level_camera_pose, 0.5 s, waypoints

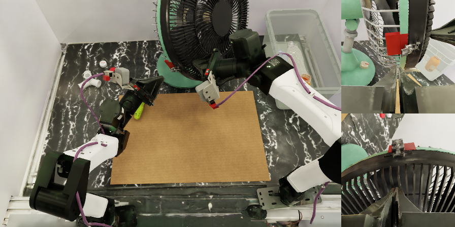R 45 642 542, -85 45 27, -41 -89 20, 0. L -72 680 520, 58 -26 77, 66 -40 -64, 0. Camera 942, -4 86 50, 100 5 0
R511660386415545527459411520000 L482670380558474577566460436000

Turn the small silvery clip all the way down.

R511660385 L486670383561475575564459435000
